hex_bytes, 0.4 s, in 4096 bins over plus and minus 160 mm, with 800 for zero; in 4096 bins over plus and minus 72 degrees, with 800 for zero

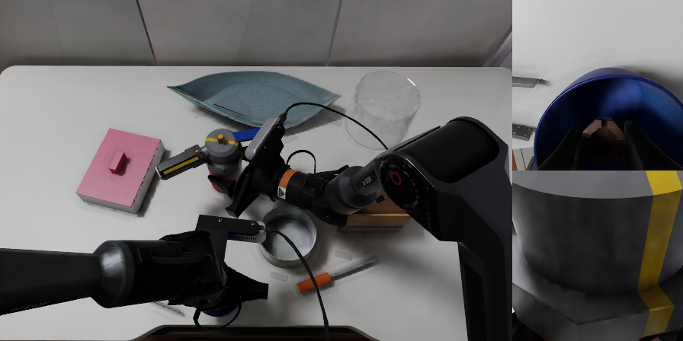R -58 646 363, -81 35 47, 50 0 86, 62. L -65 632 134, 1 100 10, 99 0 -10, 21. Camera 706, 0 88 48, 100 0 0

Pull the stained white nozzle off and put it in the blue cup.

8008008008008008007B98047FD7F47FF7FE80EA2E
